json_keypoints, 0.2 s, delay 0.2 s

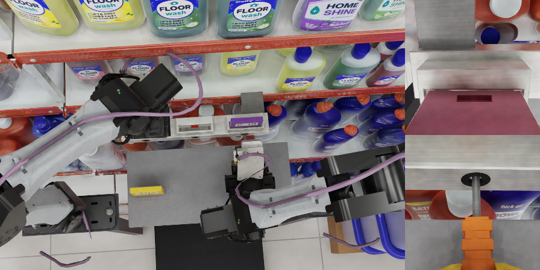R 90 -85 36, 74 -4 -67, 1 -100 7, 15. L 167 136 116, 13 1 -99, -1 -100 -1, 68. Camera -84 22 1116, 22 -1 -98, -6 -100 0
{"right": {"points": [1.7, -79.9, 117.1, 90.0, -67.3, 35.0, 90.3, -102.7, 37.5]}, "left": {"points": [151.2, 135.1, 234.5, 166.6, 92.2, 115.2, 167.0, 179.9, 115.9]}}

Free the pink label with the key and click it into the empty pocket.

{"right": {"points": [6.4, -78.3, 115.5, 97.1, -74.8, 36.3, 96.8, -94.8, 37.7]}, "left": {"points": [150.8, 135.7, 228.6, 166.2, 99.1, 109.3, 166.6, 173.8, 109.9]}}
